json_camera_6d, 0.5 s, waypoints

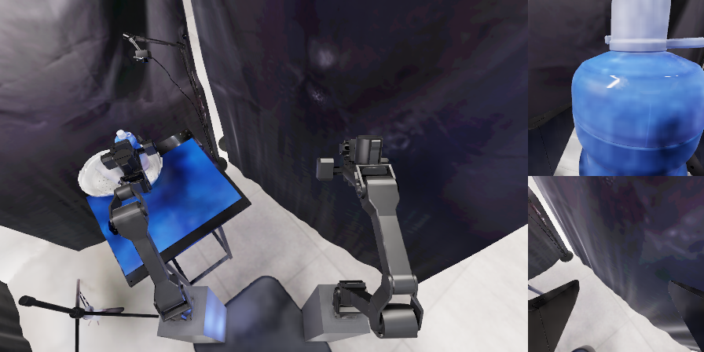R 236 -39 816, -1 -29 96, 100 -1 1, 85. L -524 -130 1061, -43 -72 54, 90 -37 23, 86. Camera 951, -1 -55 -84
{"right": {"position": [0.236, -0.039, 0.816], "rotation": [-0.007, -0.958, -0.287, 1.000, -0.011, 0.012], "gripper": 0.085}, "left": {"position": [-0.524, -0.130, 1.061], "rotation": [-0.031, -0.584, -0.811, 0.902, -0.365, 0.229], "gripper": 0.086}}

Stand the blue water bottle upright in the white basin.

{"right": {"position": [0.236, -0.039, 0.815], "rotation": [-0.007, -0.958, -0.287, 1.000, -0.011, 0.012], "gripper": 0.085}, "left": {"position": [-0.496, -0.102, 0.994], "rotation": [-0.031, -0.580, -0.814, 0.902, -0.367, 0.227], "gripper": 0.086}}
